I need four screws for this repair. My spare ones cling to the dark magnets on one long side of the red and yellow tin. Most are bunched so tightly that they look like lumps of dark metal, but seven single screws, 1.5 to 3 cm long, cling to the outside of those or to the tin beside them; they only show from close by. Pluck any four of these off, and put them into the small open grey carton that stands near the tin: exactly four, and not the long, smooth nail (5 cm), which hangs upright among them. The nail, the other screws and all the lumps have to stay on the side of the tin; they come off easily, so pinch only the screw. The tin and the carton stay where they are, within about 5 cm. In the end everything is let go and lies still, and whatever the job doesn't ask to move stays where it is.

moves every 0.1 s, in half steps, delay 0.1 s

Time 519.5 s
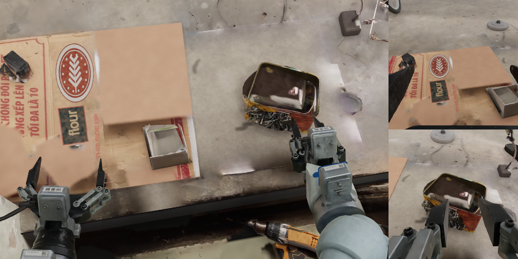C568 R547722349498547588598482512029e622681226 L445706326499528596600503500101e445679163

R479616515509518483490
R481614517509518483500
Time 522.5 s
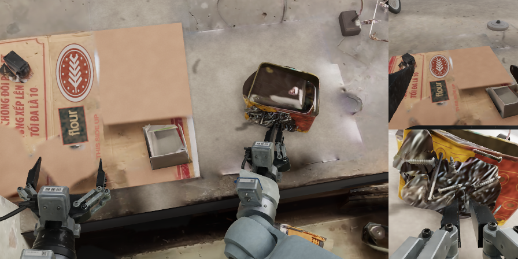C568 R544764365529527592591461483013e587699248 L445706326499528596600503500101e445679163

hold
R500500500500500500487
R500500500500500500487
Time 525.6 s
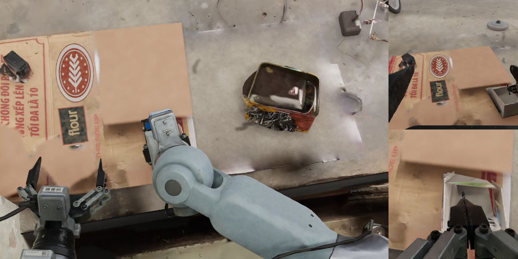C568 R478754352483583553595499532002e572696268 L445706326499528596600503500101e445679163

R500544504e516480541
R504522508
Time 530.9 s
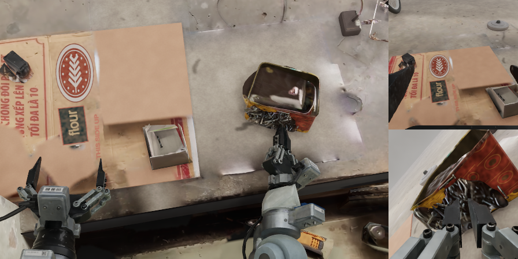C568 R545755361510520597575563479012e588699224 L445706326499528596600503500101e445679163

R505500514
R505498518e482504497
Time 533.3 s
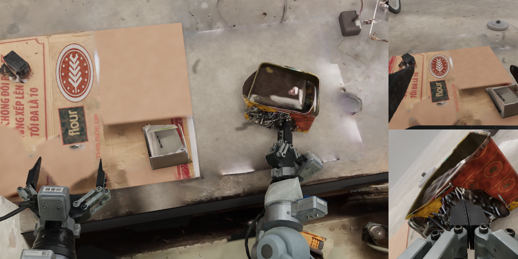C568 R547755363511520597575563479002e585699223 L445706326499528596600503500101e445679163

R449492447470478500499
R434472460470474500499
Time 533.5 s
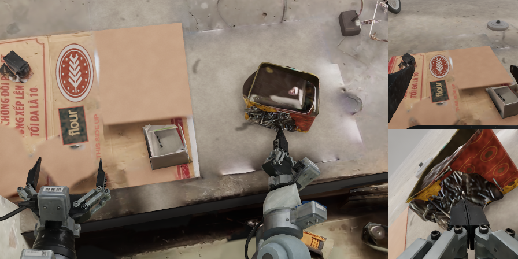C568 R544757358506529596576560477002e588698220 L445706326499528596600503500101e445679163

R422466471470472502499
R419468485468474502499
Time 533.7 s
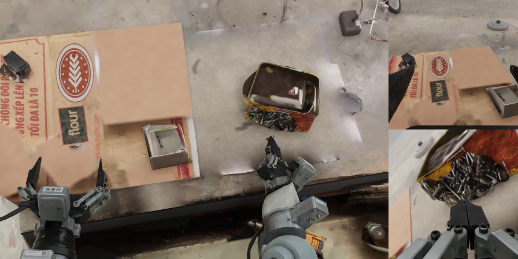C568 R537756354497541591579557477002e593696218 L445706326499528596600503500101e445679163

R420468493470474502499
R416466505470474502499
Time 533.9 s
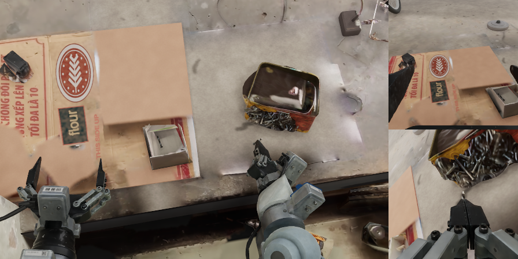C568 R529754352489552585581554477002e596696221 L445706326499528596600503500101e445679163

R419470507470474500499e500508572
R417472513470474502499e489510583
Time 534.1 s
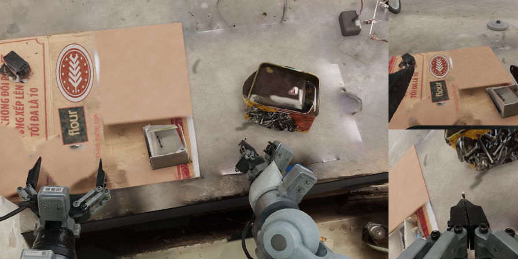C568 R521753351481562576583552478002e596697226 L445706326499528596600503500101e445679163

R419476515470472500499
R419480517470474500499
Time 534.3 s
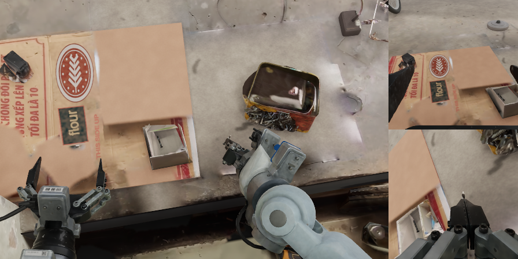C568 R512751351474571565585549480002e594698235 L445706326499528596600503500101e445679163

R423486519470476500499
R425496517470476500499e463492616
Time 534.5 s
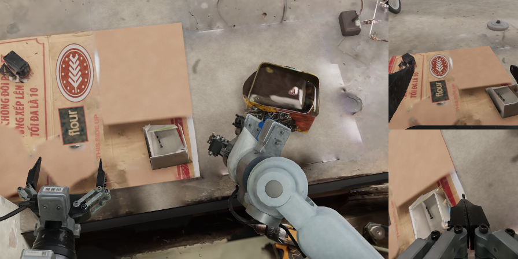C568 R503750352468578553586547483002e590699244 L445706326499528596600503500101e445679163

R427500516468476500499e468480626
R429510514468474496499
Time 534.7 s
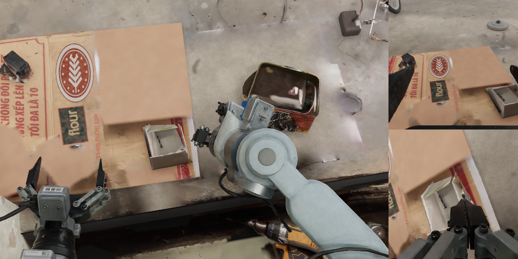C568 R495750353462583540587547485002e585698255 L445706326499528596600503500101e445679163

R425514510468474498499
R444518505474480498499e464466592
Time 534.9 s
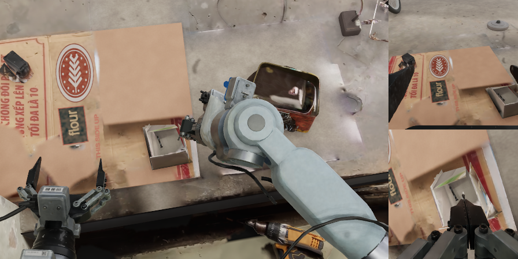C568 R487750353459588526589545489002e581696266 L445706326499528596600503500101e445679163

R466518504482488497499e489464577
R492514506492494496499
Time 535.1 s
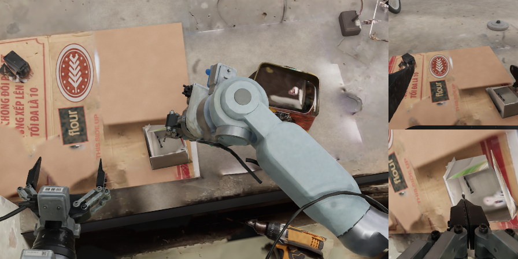C568 R480751353458589516589544491002e577693274 L445706326499528596600503500101e445679163

R500508502
R502504500
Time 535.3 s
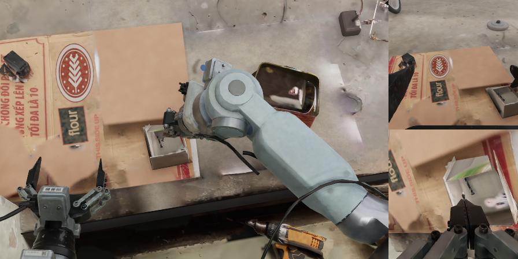C568 R480752353459590514590543491002e577691278 L445706326499528596600503500101e445679163

hold
hold
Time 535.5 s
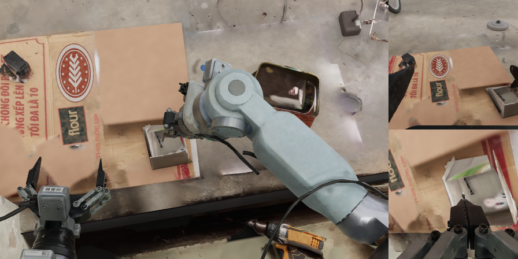C568 R480753353459590513590543491002e577691278 L445706326499528596600503500101e445679163

R496522500
R492544500
R494550498e511486521
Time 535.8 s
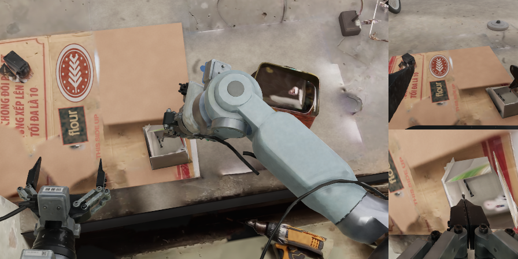C568 R480754354458590514590543491002e577691278 L445706326499528596600503500101e445679163

R496544496e518482527
R506524504
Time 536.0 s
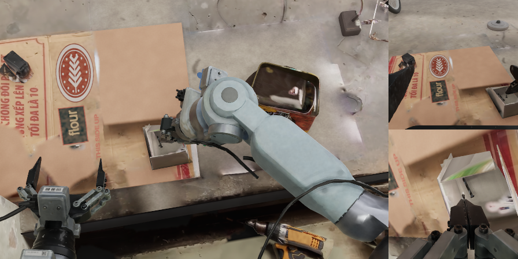C568 R478760353458590513590543491002e577690280 L445706326499528596600503500101e445679163

R502508502
hold
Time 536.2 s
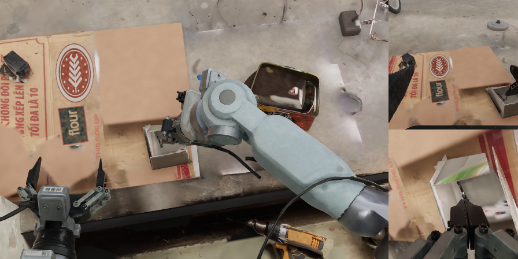C568 R479762353459590513590543491002e578689281 L445706326499528596600503500101e445679163

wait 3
R500500500500500500514
R500500500500500500511
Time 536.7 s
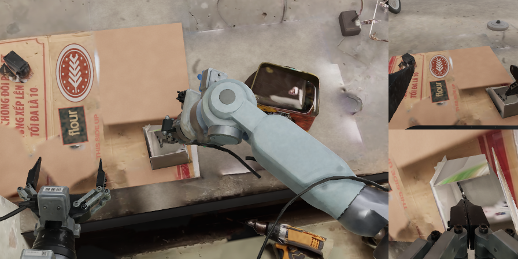C568 R479762353459590513590543491003e578688281 L445706326499528596600503500101e445679163

R500500500500500500508e511488517
Re511488517
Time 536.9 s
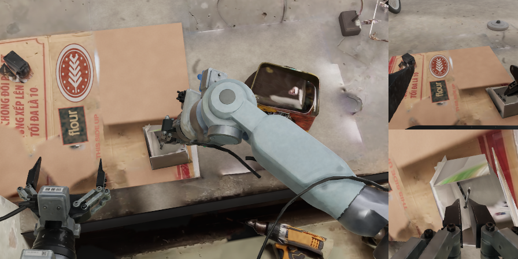C568 R478762353458590513590543491011e579688282 L445706326499528596600503500101e445679163

R504502502
hold
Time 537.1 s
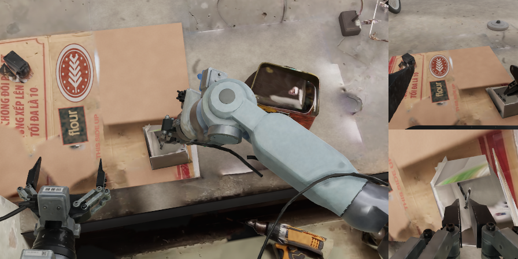C568 R479762354459590513590543491011e580687283 L445706326499528596600503500101e445679163

hold
hold
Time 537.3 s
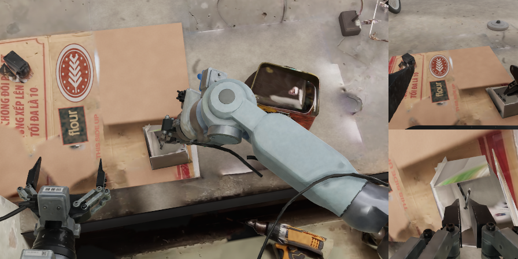C568 R479762354459590513590543492011e580687283 L445706326499528596600503500101e445679163

hold
hold
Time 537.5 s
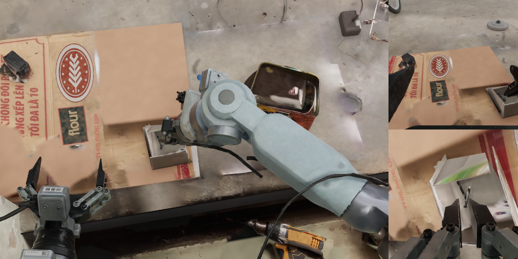C568 R479762353459590513590542492011e580687283 L445706326499528596600503500101e445679163

hold
hold
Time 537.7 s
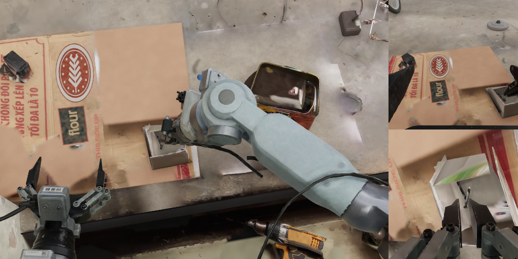C568 R479762353459590513590542491011e580687283 L445706326499528596600503500101e445679163

hold
R506470500504506502500
R510442501508510502500
R528434500520518507500e568500470
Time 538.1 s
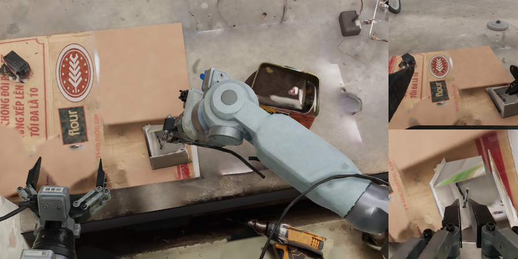C568 R480759354459590516590542489011e582687282 L445706326499528596600503500101e445679163

R544442497529526512500e585506445
R567470488531530510500
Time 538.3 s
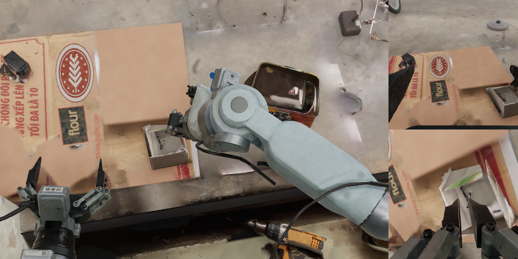C568 R485752356459587527587546485011e589687279 L445706326499528596600503500101e445679163

R561480484529528514500
R567492490527528514500
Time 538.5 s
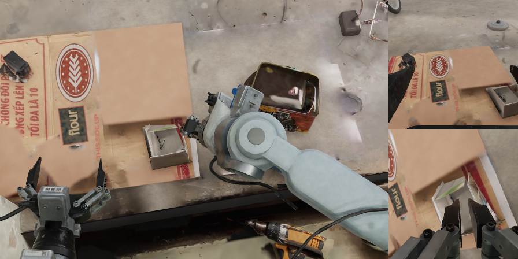C568 R492750356460581542584551481011e597689271 L445706326499528596600503500101e445679163

R572500494527530512500
R571508492529532510500
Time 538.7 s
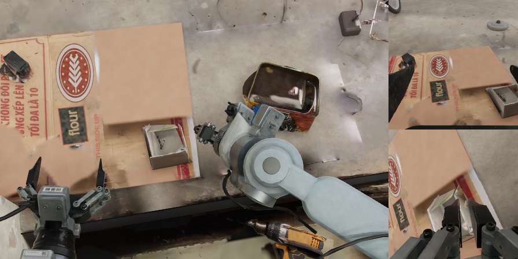C568 R498749356461576552580556479011e603689264 L445706326499528596600503500101e445679163

R573514492529532510500
R573520492527530512500
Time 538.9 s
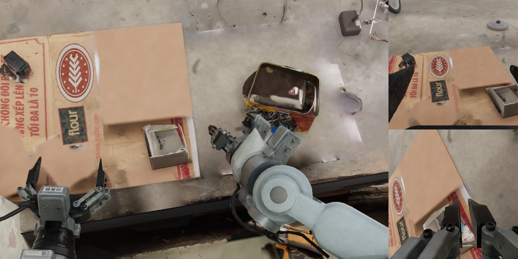C568 R508749357467566568574563476011e608690254 L445706326499528596600503500101e445679163

R578524499527530512500
R582532499525532510500e483516417
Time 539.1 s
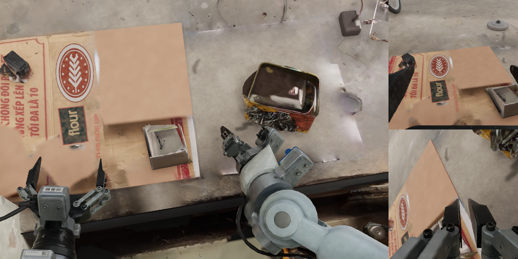C568 R515750357471556578568569476011e609691246 L445706326499528596600503500101e445679163

R580536499526532508500e463524416
R578540501525534510500
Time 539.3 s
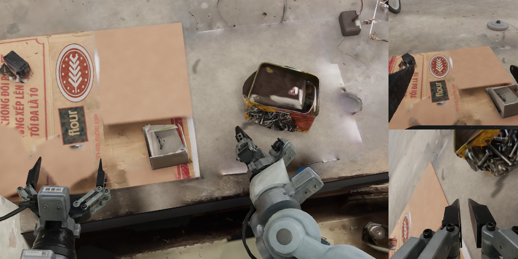C568 R523751358479546586562574476011e607692238 L445706326499528596600503500101e445679163

R582544505525534510500
R562540504520526505500e427526446
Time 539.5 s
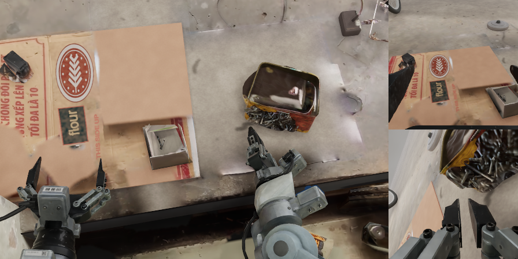C568 R530754359488535593556580477011e602695231 L445706326499528596600503500101e445679163

R544538503512518503500e425522453
R524526499504510502500
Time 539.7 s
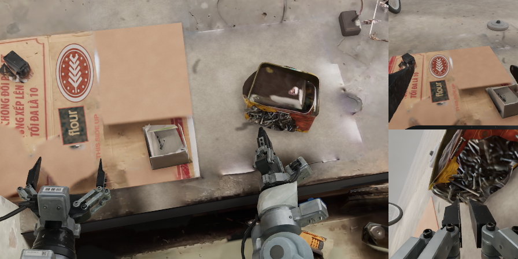C568 R535757359494528596553582479011e595697227 L445706326499528596600503500101e445679163

R514516499
R504502500
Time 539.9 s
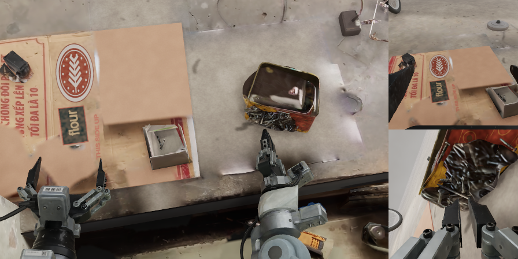C568 R537759359497527596552583478011e591698225 L445706326499528596600503500101e445679163

hold
hold
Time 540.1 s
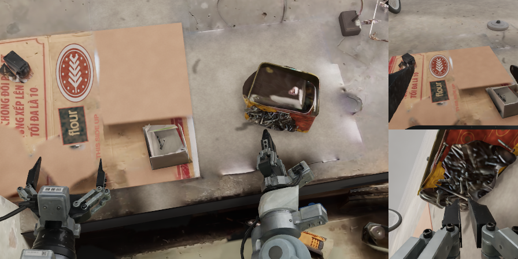C568 R538759359497527596552582478011e591698225 L445706326499528596600503500101e445679163

R502500506
R503500510
R505500514e480504495
R505500516e478506493
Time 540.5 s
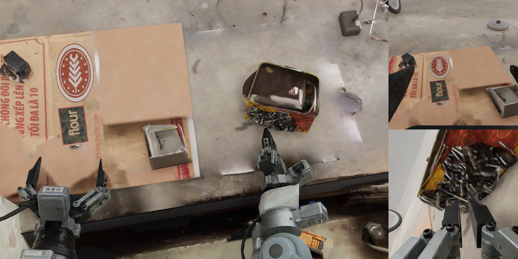C568 R538759361497527596552582478011e591698225 L445706326499528596600503500101e445679163

R507504510
R505504510
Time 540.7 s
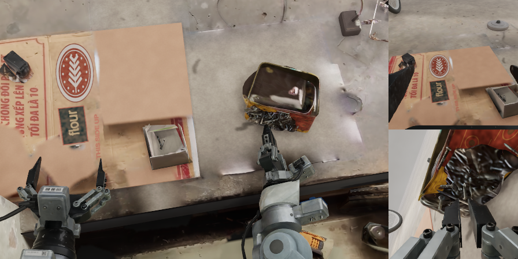C568 R538759362497527596552583478011e589699224 L445706326499528596600503500101e445679163

R503500514
R503500516
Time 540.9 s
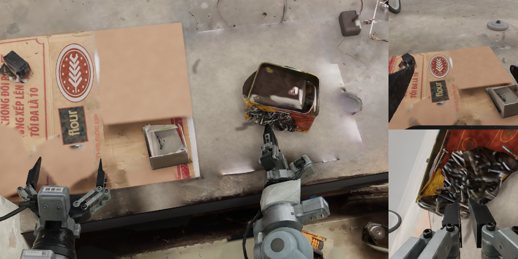C568 R539759363497528596552582478011e589699225 L445706326499528596600503500101e445679163

R503502512e488504501
R503502510e488504499
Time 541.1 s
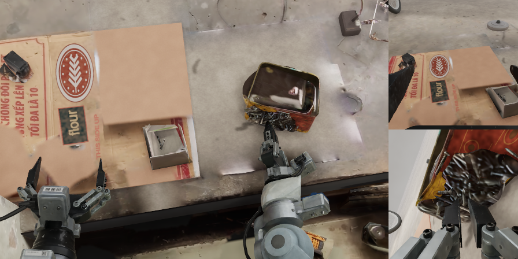C568 R539759365497527596552582478011e588699226 L445706326499528596600503500101e445679163

R504502508
R504502504
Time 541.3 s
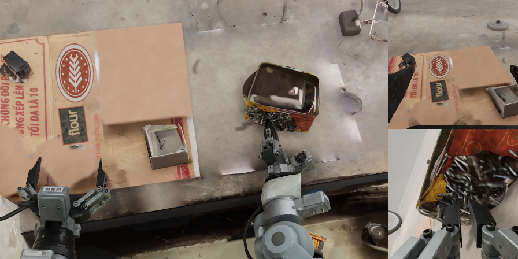C568 R540759365497527596552583478011e587699225 L445706326499528596600503500101e445679163

hold
hold
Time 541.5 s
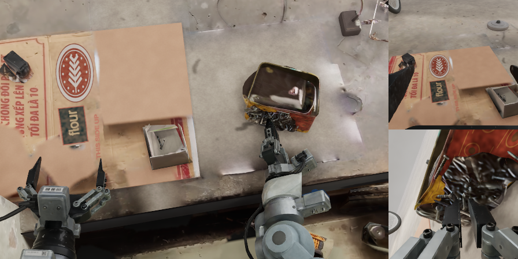C568 R540759366497527596552582478011e587699226 L445706326499528596600503500101e445679163

hold
R500500502500500500489
R500500502500500500489
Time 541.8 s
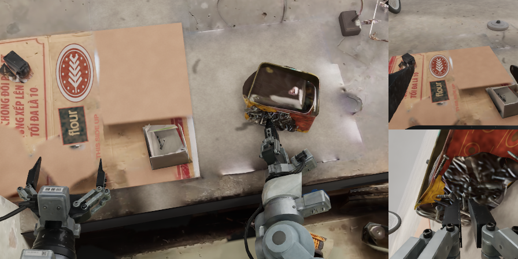C568 R540759366497527596552582478009e587699226 L445706326499528596600503500101e445679163

R500500500500500500495
hold
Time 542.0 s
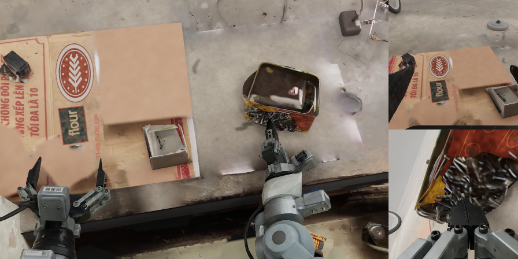C568 R540759366497527596552583478002e587699226 L445706326499528596600503500101e445679163

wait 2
R493498488
R486496473
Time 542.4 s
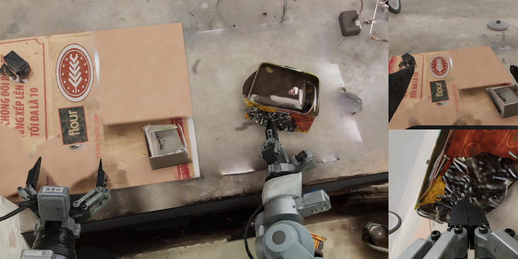C568 R540759366497527596552582478002e587699225 L445706326499528596600503500101e445679163

R458490461484488497499
R436484460470476492499
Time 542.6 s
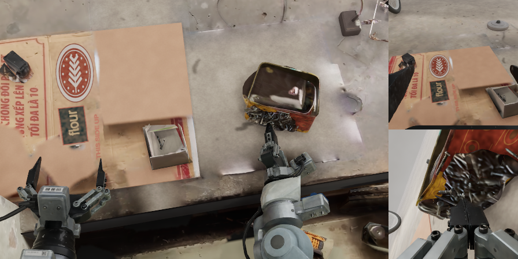C568 R539759364497527596552582478002e587699224 L445706326499528596600503500101e445679163

R427460476470472492499
R419456481470472494499
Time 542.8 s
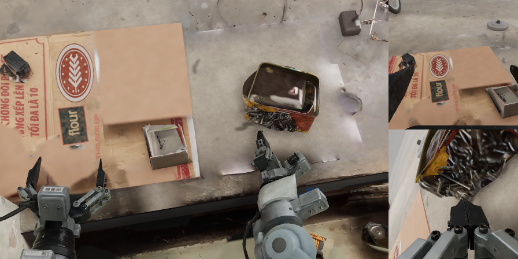C568 R532760359489542590558576471002e593697224 L445706326499528596600503500101e445679163

R416454491470472494499
R418458497470472492499
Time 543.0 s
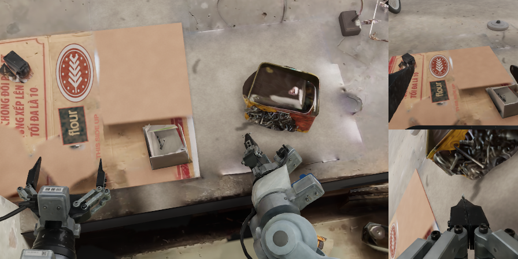C568 R524757357482554582564570468002e596697228 L445706326499528596600503500101e445679163

R418460501472472492499
R418466501470472492499
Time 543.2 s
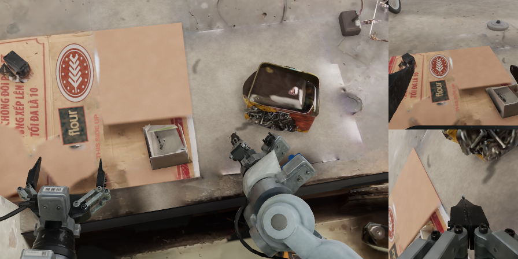C568 R516755356476564573569564466002e596697234 L445706326499528596600503500101e445679163

R418470501470472492499
R416472505470472492499
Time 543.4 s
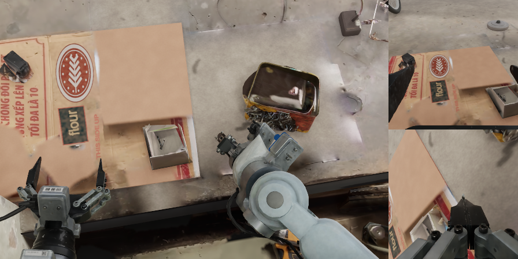C568 R508753355472573562574558466002e593698242 L445706326499528596600503500101e445679163

R420484503468472492499e453492609
R422492503469472490499e451484615
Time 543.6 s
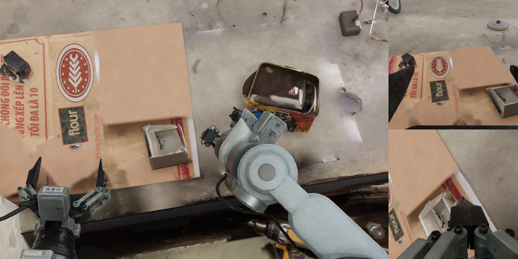C568 R499751354468581550579552468002e588698252 L445706326499528596600503500101e445679163

R428502504471472488499
R424508497469472490499
